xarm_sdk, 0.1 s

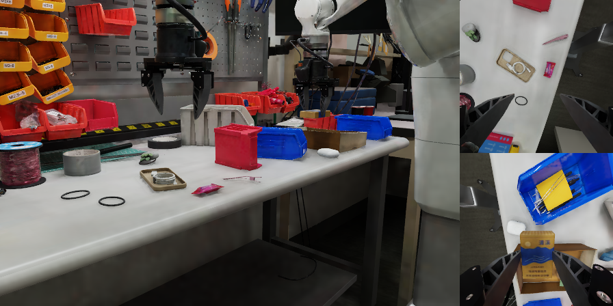R 400 -226 124, -1 -5 -100, 99 -11 0, 49. L 420 320 166, 0 0 -100, -99 -13 0, 82. Camera -127 840 239, 61 -76 -20, -78 -63 0
right.set_servo_cartesian([399.7, -226.3, 124.1, -179.9, 2.9, 83.5])
right.set_gripper_position(502)
left.set_servo_cartesian([420.3, 320.0, 166.2, -179.9, -0.1, -82.6])
left.set_gripper_position(843)

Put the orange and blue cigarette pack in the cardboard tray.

right.set_servo_cartesian([407.8, -259.6, 123.8, -179.9, 2.9, 83.0])
right.set_gripper_position(373)
left.set_servo_cartesian([420.4, 320.1, 166.3, -179.9, 0.0, -82.6])
